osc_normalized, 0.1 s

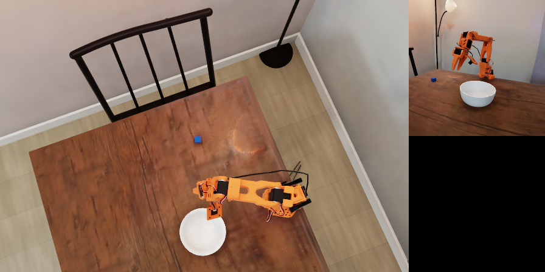R 203 -111 108, 24 -15 -96, -96 13 -26, 29. Camera 229 -25 1198, -8 -20 -98, -93 36 0

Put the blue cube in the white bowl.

[-0.005, -0.029, 0.001, -0.007, -0.002, -0.023, 0.48]
